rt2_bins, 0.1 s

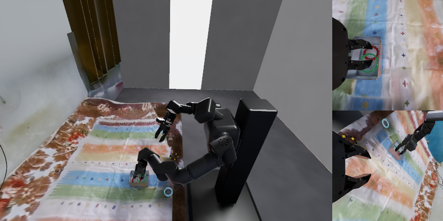R 421 -217 187, 44 39 -81, 65 -76 -1, 30. L 553 74 48, 25 -14 -96, -97 -6 -24, 9. Camera 283 825 1173, 5 -84 -54, -100 -6 0

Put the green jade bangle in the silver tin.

0 128 128 128 128 128 128 163 128 128 129 127 128 128 190
